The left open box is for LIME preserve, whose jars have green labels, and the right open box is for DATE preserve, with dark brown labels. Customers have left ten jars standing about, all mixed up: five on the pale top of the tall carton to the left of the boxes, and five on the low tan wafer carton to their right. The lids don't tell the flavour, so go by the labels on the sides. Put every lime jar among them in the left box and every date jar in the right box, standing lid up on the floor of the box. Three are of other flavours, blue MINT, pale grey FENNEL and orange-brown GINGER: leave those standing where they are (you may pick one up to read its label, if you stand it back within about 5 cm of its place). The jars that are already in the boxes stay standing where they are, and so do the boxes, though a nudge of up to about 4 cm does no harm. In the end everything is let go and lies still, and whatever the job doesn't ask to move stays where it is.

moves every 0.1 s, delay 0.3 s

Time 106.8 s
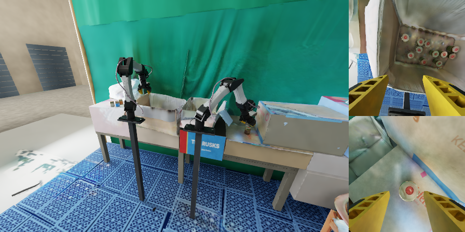C523 R665631514550583527548500412064 L428575574505596527598501481064

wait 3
R502512499
R505524498
R502533497
R498535496
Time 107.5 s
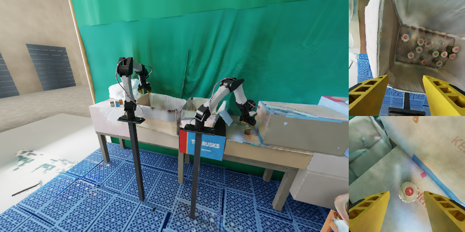C523 R666631514550582527547500412064 L428575574505596527598501481064

R497522498
R500508500
R502499501
R502497501
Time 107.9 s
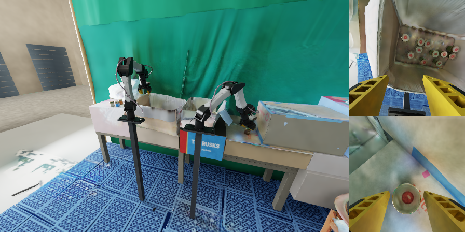C523 R667641514550582526547500412064 L428575574505596527598501481064

hold
hold
hold
hold
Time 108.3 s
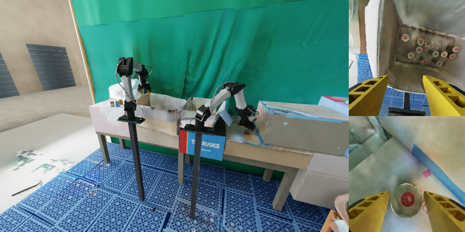C523 R667642514550582527547500412064 L428575574505596527598501481064

R500500500500500500472
R500500500500500500472
R500500500500500500487
R499499500500500500490
R500490500501500499490
R499481501502500497490
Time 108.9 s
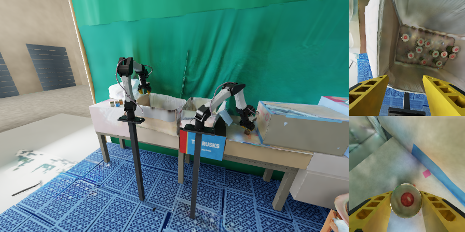C523 R667642514550582527547500412047 L428575574505596527598501481064

R499465501503500495490
R498449501504499494490
R495429505504497493490
R495413510505495491490
R498428510505495491490
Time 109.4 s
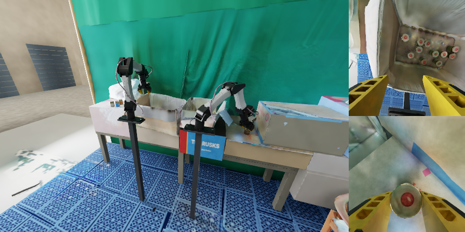C523 R665641513550582527547500412047 L428575574505596527598501481064

R487434513504492493490
R471443513501489498490
R458441516500486499490
R458430523502483496490
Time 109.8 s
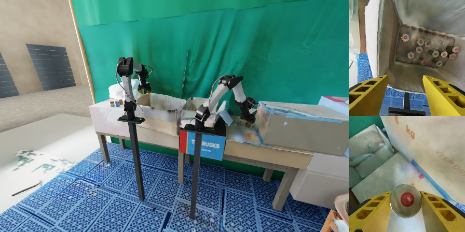C523 R665622513555578531549500413047 L428575574505596527598501481064

R458425526504482495490
R457428524503481496490
R454434522503482497490
R452438521502481497490
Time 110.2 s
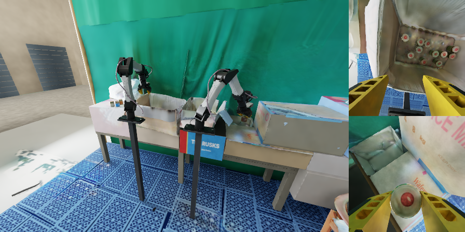C523 R653608516548580535559500419047 L428575574505596527598501481064

R450440522502481498490
R449440522502481497490
R466453518504486496490
R485462515505491494490
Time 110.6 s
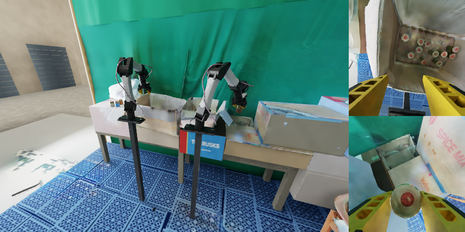C523 R640591521541581543572501430047 L428575574505596527598501481064

R496473509505496495490
R497478506504497496490
R497478506504497496490
R497478506504498496490
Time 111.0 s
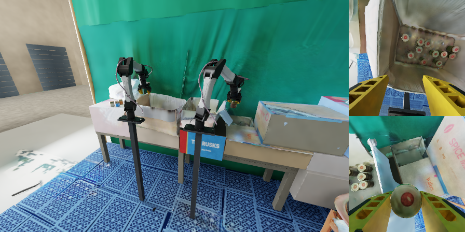C523 R630583525535581547580501440047 L428575574505596527598501481064

R498480506503498497490
R498484505503499497490
R499491504
R499498501
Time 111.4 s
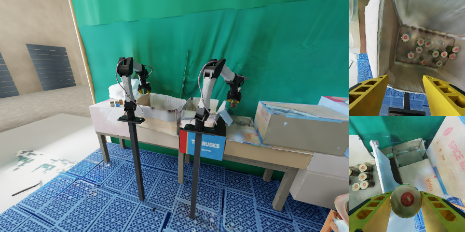C523 R629580525535580549580501441047 L428575574505596527598501481064

R500502500
R500503500
R500503500
R500503499
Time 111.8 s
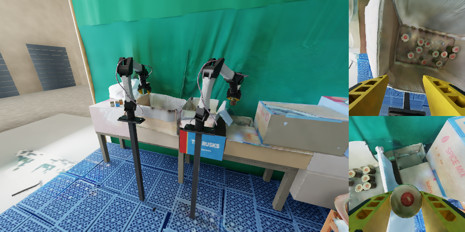C523 R629577526536578551581500442047 L428575574505596527598501481064

R500504499
R499504499
R499504499
R499504499
R499504499
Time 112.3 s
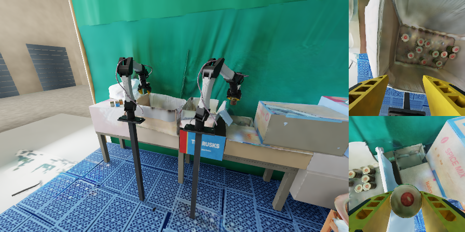C523 R629576526537578551581500442047 L428575574505596527598501481064

R483494504499495501490
R468483510498490502490
R458481515499487501490
R460477519502486498490
R463480517502487498490
R462497513500488500490
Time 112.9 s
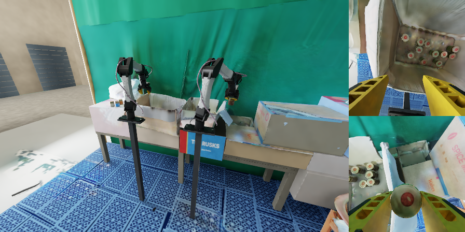C523 R623576528531581550584501446047 L428575574505596527598501481064

R461510513499488501490
R462519511498488501490
R463523511498489501490
R465523510499489500490
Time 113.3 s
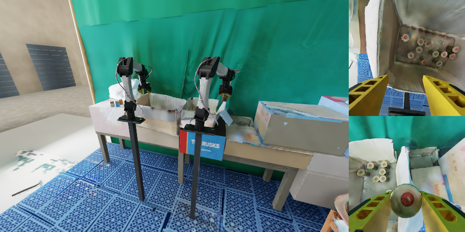C523 R610571534525579556591501458047 L428575574505596527598501481064

R466523510499489500490
R465524509498489501490
R465525509498489501490
R466527509498489501490
